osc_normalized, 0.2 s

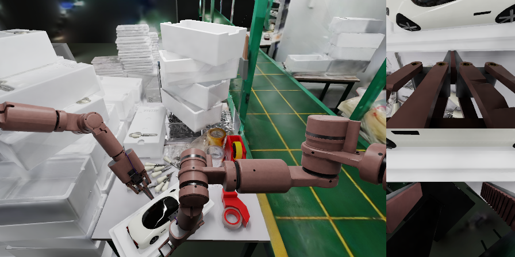R 298 37 47, 14 12 -98, 65 -76 0, 81. L 443 157 70, -17 -41 -90, -65 73 -21, 0. Base. Camera 58 -2 675, 79 0 -61, 0 -100 0

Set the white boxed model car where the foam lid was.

[0.009, 0.040, -0.062, 0.003, -0.001, -0.015, -1.00, 0.016, 0.031, -0.065, 0.003, 0.004, -0.016, 1.00, 0.000, 0.000, 0.000]
